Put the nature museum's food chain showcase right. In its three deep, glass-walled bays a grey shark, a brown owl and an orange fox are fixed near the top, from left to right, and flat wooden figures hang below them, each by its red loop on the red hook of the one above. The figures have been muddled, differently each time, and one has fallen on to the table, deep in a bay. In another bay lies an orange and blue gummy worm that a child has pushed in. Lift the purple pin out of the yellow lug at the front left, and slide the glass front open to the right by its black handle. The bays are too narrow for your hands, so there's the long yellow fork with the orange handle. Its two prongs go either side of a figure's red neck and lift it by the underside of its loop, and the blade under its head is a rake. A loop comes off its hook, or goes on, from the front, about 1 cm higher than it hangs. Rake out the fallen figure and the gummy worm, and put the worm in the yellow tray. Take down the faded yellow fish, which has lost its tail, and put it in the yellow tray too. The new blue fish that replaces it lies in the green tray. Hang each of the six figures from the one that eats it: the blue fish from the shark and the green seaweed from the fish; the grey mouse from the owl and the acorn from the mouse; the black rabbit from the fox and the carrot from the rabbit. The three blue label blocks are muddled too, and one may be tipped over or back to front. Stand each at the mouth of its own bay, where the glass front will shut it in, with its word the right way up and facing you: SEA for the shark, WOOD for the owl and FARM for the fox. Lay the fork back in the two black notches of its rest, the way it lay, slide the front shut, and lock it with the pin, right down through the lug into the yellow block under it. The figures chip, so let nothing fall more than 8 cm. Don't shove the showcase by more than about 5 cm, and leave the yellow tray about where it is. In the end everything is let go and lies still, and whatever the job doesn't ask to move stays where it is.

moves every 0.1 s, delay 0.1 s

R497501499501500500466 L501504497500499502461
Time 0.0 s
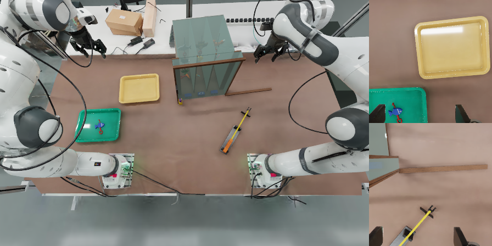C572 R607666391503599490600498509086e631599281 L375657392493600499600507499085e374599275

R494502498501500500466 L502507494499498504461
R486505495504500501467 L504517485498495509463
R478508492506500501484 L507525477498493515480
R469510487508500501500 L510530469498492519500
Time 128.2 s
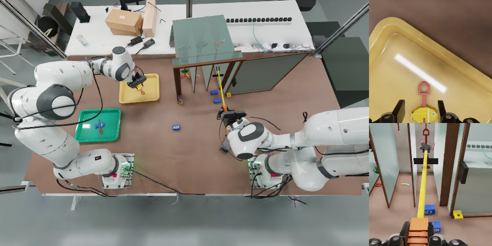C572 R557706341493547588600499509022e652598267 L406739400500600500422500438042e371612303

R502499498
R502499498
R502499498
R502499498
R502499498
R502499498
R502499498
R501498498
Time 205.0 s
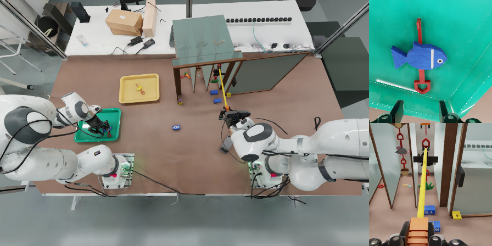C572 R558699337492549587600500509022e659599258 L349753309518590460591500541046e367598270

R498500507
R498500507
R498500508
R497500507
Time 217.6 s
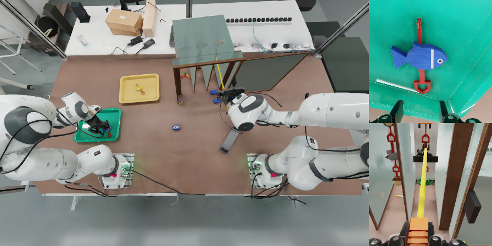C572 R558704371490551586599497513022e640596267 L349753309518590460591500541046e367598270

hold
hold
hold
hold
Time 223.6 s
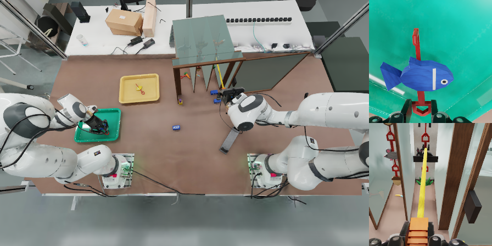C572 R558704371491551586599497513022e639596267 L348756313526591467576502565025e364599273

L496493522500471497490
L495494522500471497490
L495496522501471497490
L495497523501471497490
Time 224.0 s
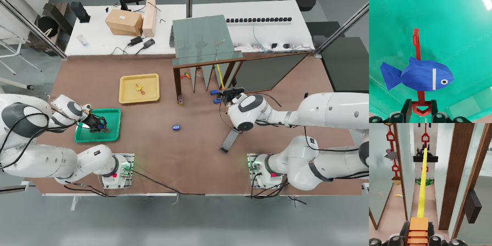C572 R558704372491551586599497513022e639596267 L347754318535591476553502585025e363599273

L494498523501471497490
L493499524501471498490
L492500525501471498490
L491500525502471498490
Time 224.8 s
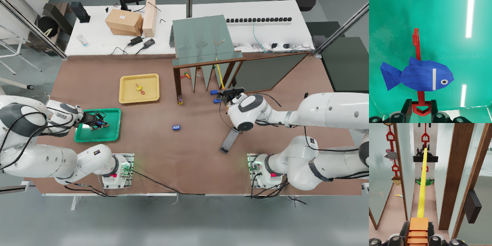C572 R558704372491551586599497513022e639596267 L346753328543590498503501600025e362599272

L491505519501471499490
L491507519501472499490
L491508519501472499490
L492510520501472499490
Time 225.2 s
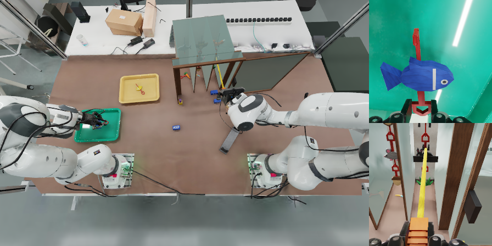C572 R558704372491551586599497513022e639596267 L344754334541590512471500596025e362599273

L493513520500472500490
L494514520500473500490
L496515519499476500490
L497512515499483500490
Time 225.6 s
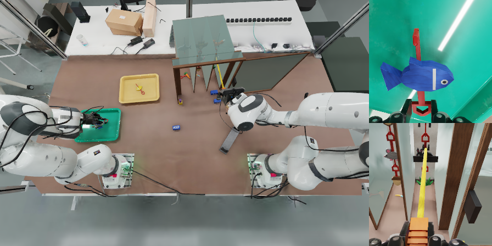C572 R558704372491551586599497513022e639596267 L342756338537590522449500586025e361599274

L497512512499488500490
L497512511500491500490
L497512511501493500490
L497513511501495500490
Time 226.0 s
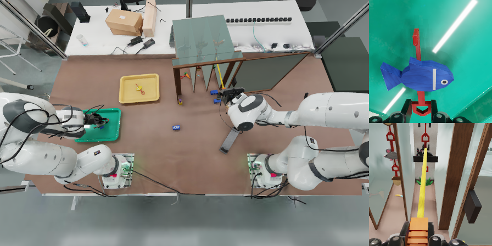C572 R558704372491551586599497513022e639596267 L342758339534590526438501579025e361600277

L497514510
L496514511
L496511511
L496509511
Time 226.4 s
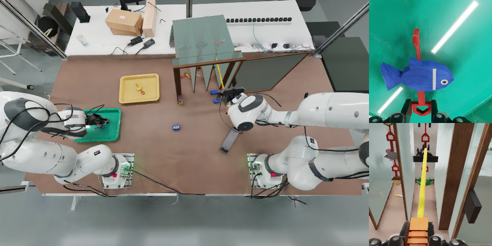C572 R558704372491551586599497513022e639596267 L342760339534590526437501577025e360601278

L497507511
L497506511
L497505511
L497505511
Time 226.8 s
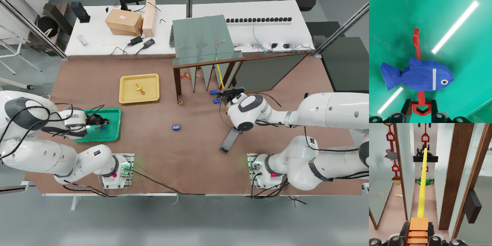C572 R558704372491551586599497513022e639596267 L342761339534590526437501577025e359601280

L497505509
L497505506
L497503503
L498501501
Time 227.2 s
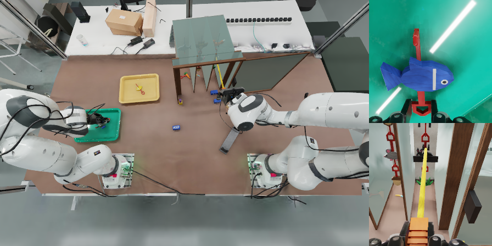C572 R558704372491551586599497513022e639596267 L341762341533590527437500577025e358602282

hold
L499498499
L499497498
L499497498
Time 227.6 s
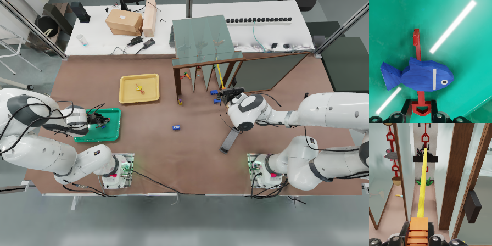C572 R558704372491551586599497513022e639596267 L341763342533590527437500577025e358603283

L500497499
L501497499
L502497499
L502497499
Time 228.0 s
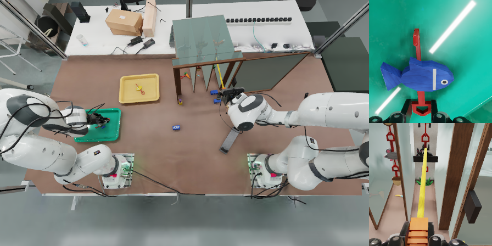C572 R558704372491551586599497513022e639596267 L340763342533590528436500577025e358603283

L502497499
L501497499
L501497499
L501498499
L501498499
L502498498
L502499498
L501499499
hold
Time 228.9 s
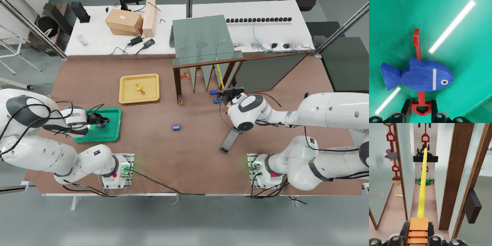C572 R558704372491551586599497513022e639596267 L341762341533590528437500577025e358603282

hold
hold
hold
L501501500500500499518
L501501500500500499518
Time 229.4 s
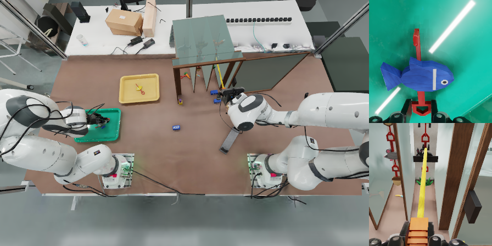C572 R558704372491551586599497513022e639596267 L341762341533590528437500577025e358602282

L500501500500500499518
L499501500500500500510
hold
hold
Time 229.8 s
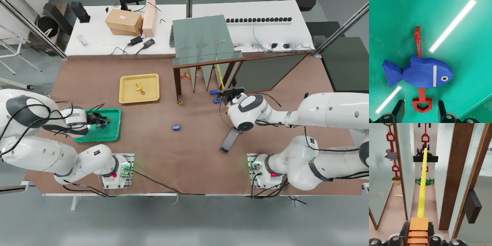C572 R558704372491551586599497513022e639596267 L341762341534590528436500577042e358602281

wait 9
L499494500
L498488499
L496474497499502500500
L496461496499503499500
L498461496499508499500
L501467495499514499500
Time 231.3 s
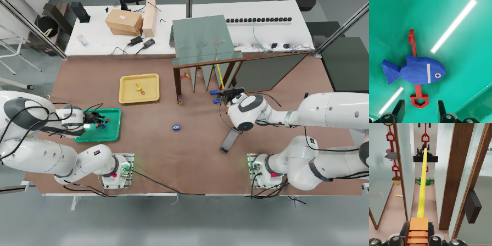C572 R558704372491551586599497513022e639596267 L339757342535590526439500580042e359601278

L505480493498519498500
L506490494497522498500
L504496497496524498500
L501498501496525498500
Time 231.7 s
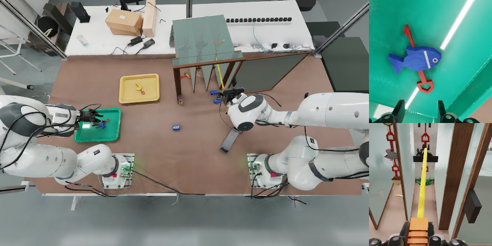C572 R558704371491551586599497513022e639596267 L340751340540590518456502590042e361599272

L499501502496526498500
L498504503496527498500
L497507503496528498500
L498508503496528497500
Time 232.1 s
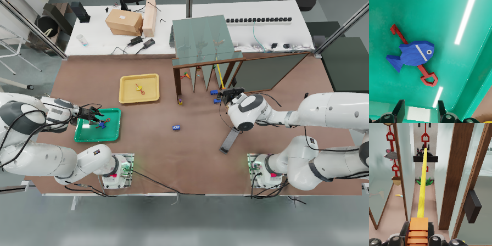C572 R558704371491551586599497513022e639596267 L341749339545589505481504598042e360600274

L498508504495528497500
L499507504495528498500
L500507506495528498500
L502507507496528499500
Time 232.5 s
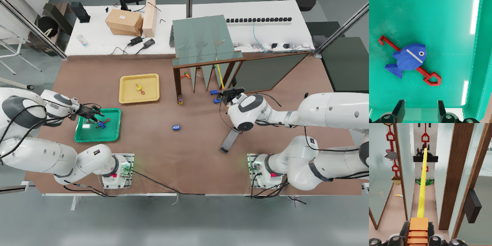C572 R558704371491551586599497513022e639596267 L341749338547588490508507599042e357602280

L502506507496529499500
L502506506496529499500
L502506506495529499500
L501506506495529499500
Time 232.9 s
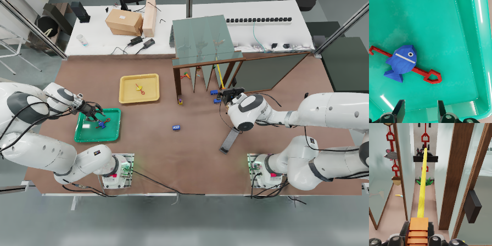C572 R558704371491551586599497513022e639596267 L341749338543587475536509593042e356604285

L501506507495529499500
L501506507496529498500
L500506507496529498500
L500505506496529499500
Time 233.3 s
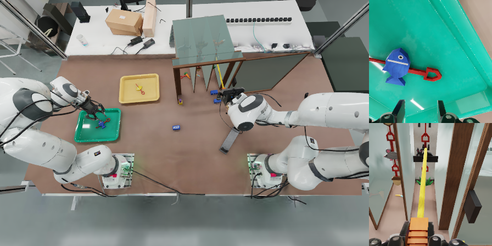C572 R558704371491551586599497513022e639596267 L342749338535585460563510577042e355607290

L500505506496529499500
L501505507496529499500
L501504507496529499500
L500505507496529500500
